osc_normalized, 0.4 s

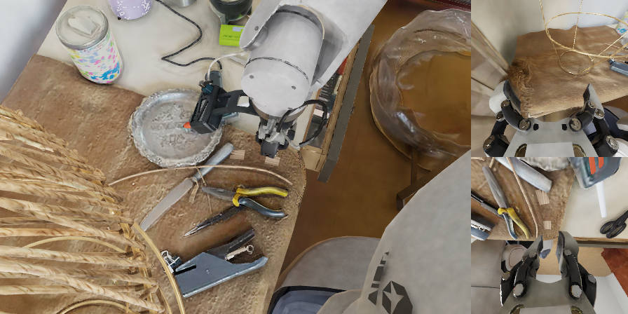R 262 -247 58, -1 0 -100, 4 -100 0, 25. L 252 341 150, 93 -26 -26, -26 -97 1, 126. Camera 216 64 766, 13 -35 -93, -95 -32 -1

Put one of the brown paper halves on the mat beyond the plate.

[-0.010, 0.035, -0.061, 0.003, -0.019, 0.020, 0.59, 0.000, 0.000, 0.000, 0.000, 0.000, 0.000, -1.00]
